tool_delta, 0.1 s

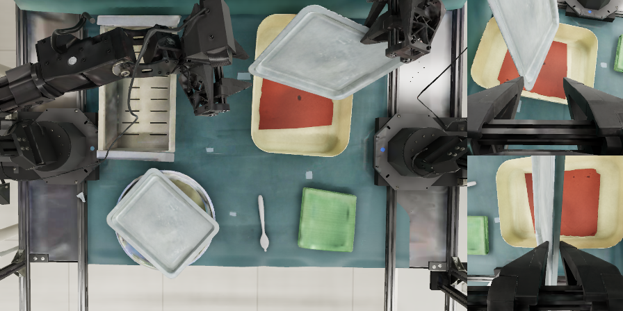R 207 511 190, -42 90 -15, 9 20 97, 11. L 11 518 131, 76 65 6, 12 -6 -99, 40. Camera 859, -1 100 -2, 100 1 0

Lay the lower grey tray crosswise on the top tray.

R500500500500500500489 L521454504511521479501
